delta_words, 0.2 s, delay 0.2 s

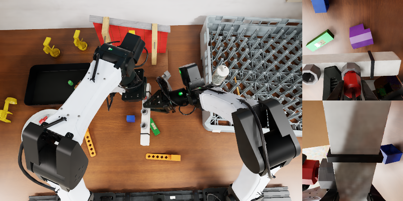R -12 687 246, -94 30 -17, 30 95 -1, 24. L -29 642 272, 30 96 1, 5 -2 100, 18. Camera 792, 0 93 36, 100 0 0

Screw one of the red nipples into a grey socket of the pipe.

R close 13 L right 1 down 5 near 2 tipaway 12 cw 39 close 14
